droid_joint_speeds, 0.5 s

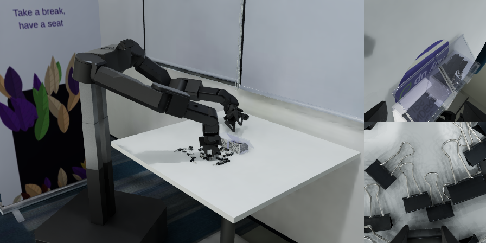R joints -74 5 104 -34 -25 66 5, 537 -43 16, -7 25 -96, 93 38 3, 24. L joints 45 -29 -29 49 113 35 -58, 598 263 58, 40 -72 -56, 62 -24 75, 60. Camera 987 -1670 802, -32 88 -34, 94 34 0

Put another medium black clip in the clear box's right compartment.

[-0.14, 0.11, -0.08, -0.17, -0.29, 0.12, 0.31, 0.81, 0.00, 0.00, 0.00, 0.00, 0.00, 0.00, 0.00, 0.39]
